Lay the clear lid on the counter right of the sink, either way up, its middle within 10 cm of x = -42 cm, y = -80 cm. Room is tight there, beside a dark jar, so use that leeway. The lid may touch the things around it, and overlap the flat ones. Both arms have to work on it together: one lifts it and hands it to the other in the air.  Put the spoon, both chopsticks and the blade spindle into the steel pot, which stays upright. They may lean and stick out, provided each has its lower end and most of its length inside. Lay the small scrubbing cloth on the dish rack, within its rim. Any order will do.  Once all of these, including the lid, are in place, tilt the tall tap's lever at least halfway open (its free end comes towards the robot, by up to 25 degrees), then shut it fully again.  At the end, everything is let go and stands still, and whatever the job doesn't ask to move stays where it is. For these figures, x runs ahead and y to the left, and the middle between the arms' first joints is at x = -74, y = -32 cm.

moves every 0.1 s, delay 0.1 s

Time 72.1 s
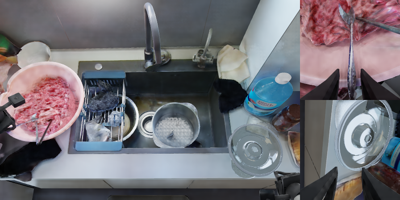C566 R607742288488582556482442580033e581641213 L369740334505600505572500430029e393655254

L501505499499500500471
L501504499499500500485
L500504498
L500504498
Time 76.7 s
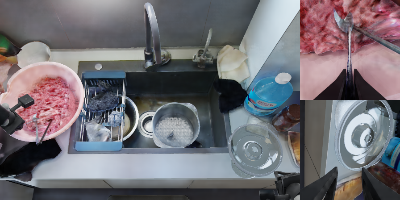C566 R607742288488582556482442580033e581641213 L373748334501600501577500436011e394658258

L500501499
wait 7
L501491501
L501480502
L503463509
L504449519
L508441527503501501490
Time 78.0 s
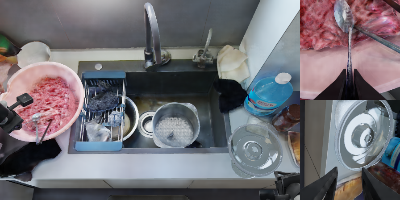C566 R607742288488582556482442580033e581641213 L374739335502600498577497437011e394656259

L514440531503501501490
L525450524503503501490
L535460518503506501490
L549474508502509501490
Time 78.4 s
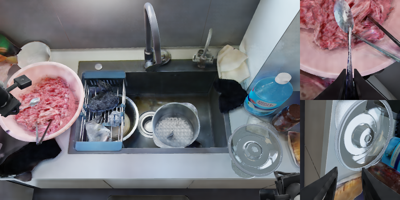C566 R607742288488582556482442580033e581641213 L383722343502600500575498434011e397652260

L558485501502510501490
L563491497502511500490
L562491497502511501490
L562490497502511501490
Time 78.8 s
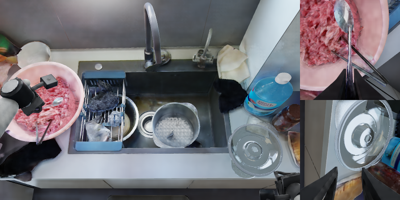C566 R607742288488582556482442580033e581641213 L407721340502600498565498424011e399649261

L563491498502511501490
L563491497502511501490
L564493496502511501490
L564496499502512501490
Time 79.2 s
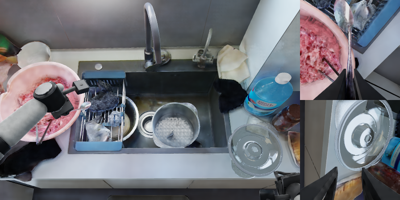C566 R607742288488582556482442580033e581641213 L432721337501600498554498416011e402649266

L562498502502512501490
L560507505502512501490
L559516507502512500490
L558525509501512500490
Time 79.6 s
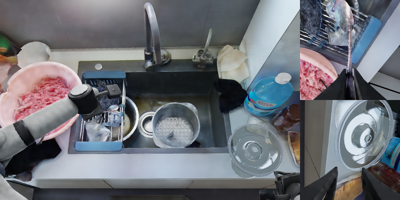C566 R607742288488582556482442580033e581641213 L455725338499600499540500408011e409653278

L556528511500512500490
L554529514501511501490
L554530515502511501490
L556530513501512500490e543516528
